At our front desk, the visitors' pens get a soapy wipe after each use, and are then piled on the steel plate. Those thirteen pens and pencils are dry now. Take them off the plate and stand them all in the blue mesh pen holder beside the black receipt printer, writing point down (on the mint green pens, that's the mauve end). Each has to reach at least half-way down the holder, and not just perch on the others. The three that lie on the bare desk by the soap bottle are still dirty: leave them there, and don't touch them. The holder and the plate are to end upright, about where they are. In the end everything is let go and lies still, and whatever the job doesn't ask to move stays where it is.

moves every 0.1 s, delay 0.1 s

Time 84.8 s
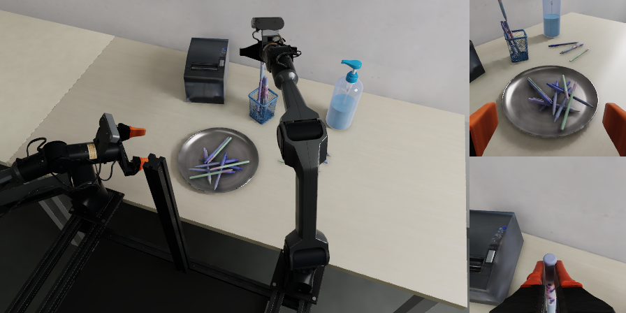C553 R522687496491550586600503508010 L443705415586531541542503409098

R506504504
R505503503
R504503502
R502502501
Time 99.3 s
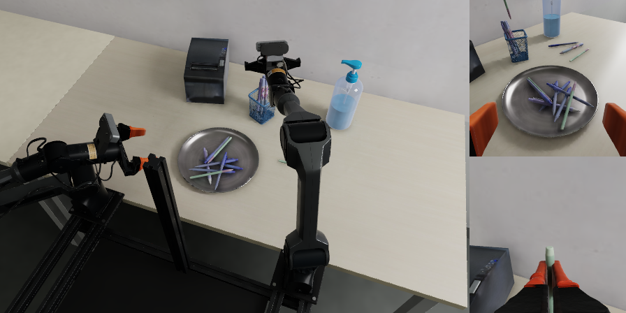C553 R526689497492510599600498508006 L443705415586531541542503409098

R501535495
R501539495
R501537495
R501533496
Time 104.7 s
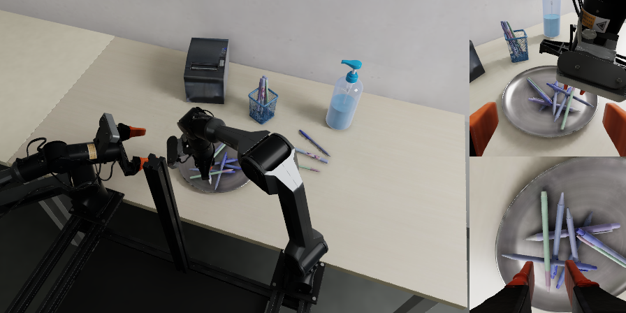C553 R479732417506598518490483598030 L443705415586531541542503409098

R499498500
hold
hold
hold
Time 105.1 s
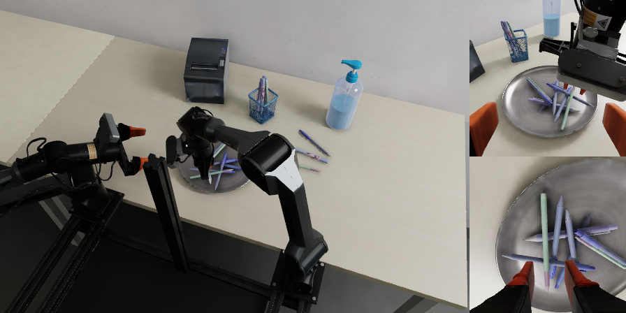C553 R479731417505598519489482598030 L443705415586531541542503409098

hold
R494510501500500500482
R487520502500499500482
R481527503500500500491
R477530503
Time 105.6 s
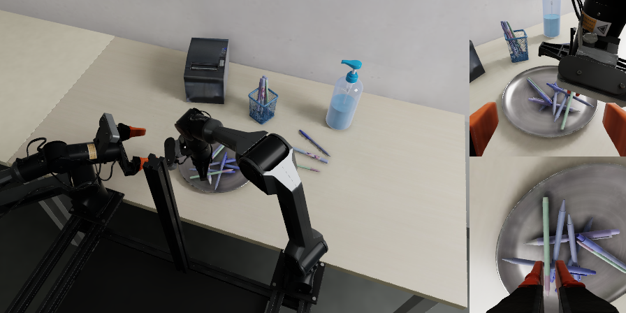C553 R477733417506598518487483598013 L443705415586531541542503409098

R480529504
R484528504
R490527504
R494525504
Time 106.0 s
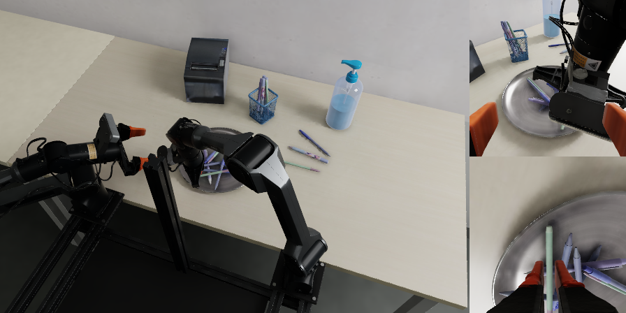C553 R472742417507598518486483598012 L443705415586531541542503409098

R497522504
R500520503
R501516501
R502513500
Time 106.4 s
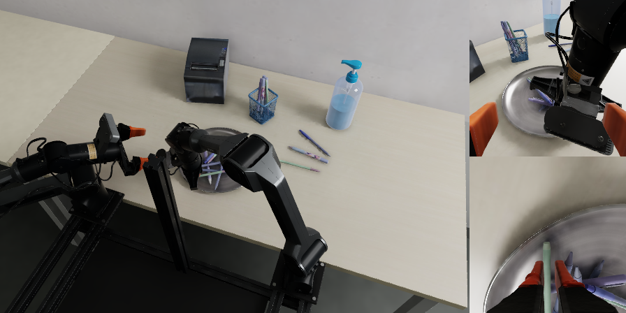C553 R470746419506598519487482597012 L443705415586531541542503409098

R503510499
R503509499
R503509499499502499488
R503509499499502499488
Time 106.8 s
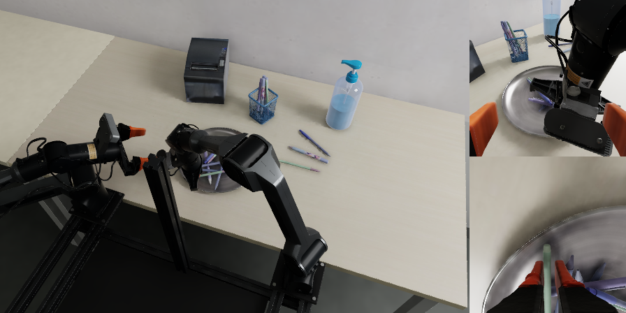C553 R470747419506598519487482597007 L443705415586531541542503409098

R502507499
R502504499
hold
R502489502500501500500
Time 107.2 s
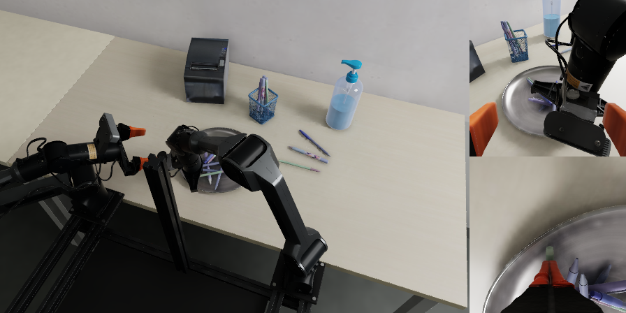C553 R470749418506598519488482598000 L443705415586531541542503409098

R504477503501502500500
R510466509501505500500
R514456516501507501500
R524455525501511501500
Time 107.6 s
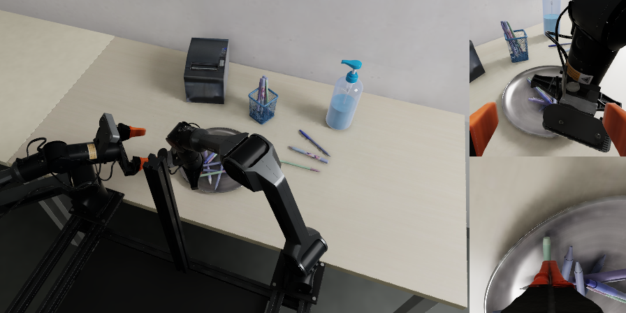C553 R471746419507598519489482598000 L443705415586531541542503409098

R533458530500513502500
R525471521499509502500
R513481510499504501500
R502489501
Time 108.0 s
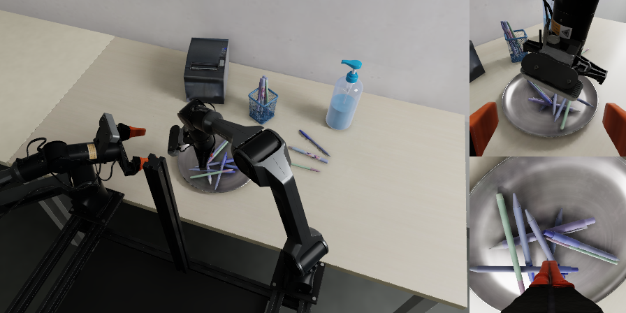C553 R480735428509598519502481598000 L443705415586531541542503409098

R497491499
R496491499
R496491499
R497493498
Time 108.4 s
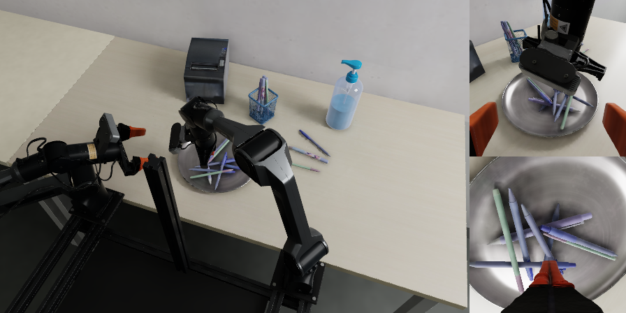C553 R481734429510598518503481598000 L443705415586531541542503409098

R498495499
R499497500
hold
hold
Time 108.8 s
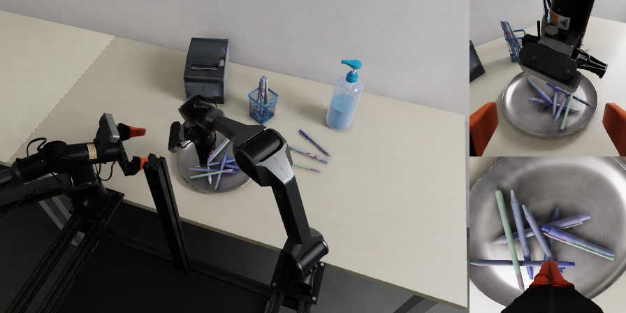C553 R481732429509598518503482598000 L443705415586531541542503409098

hold
R499500495499499501530
R498500491497497502530
R497500481494494504520
R496502472492491504500
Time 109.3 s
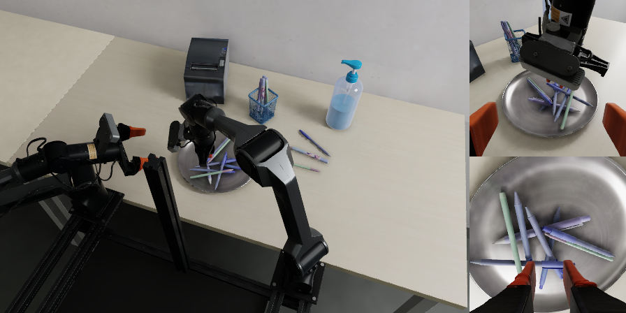C553 R480731428507598518502482598027 L443705415586531541542503409098

R496503474493492504500
R497503479494493503500
R499504487496496502500
R500504493
